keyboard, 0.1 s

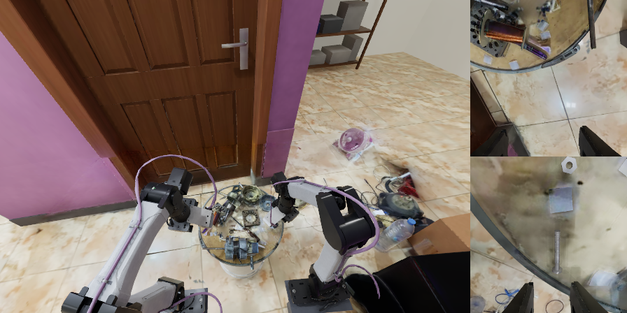R 183 817 390, 1 100 -2, -61 2 79, 22. L -177 639 302, 8 98 19, -13 20 -97, 45. Camera 860, -2 72 69, 100 3 0

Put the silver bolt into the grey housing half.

R> a2 f6 s2 x1
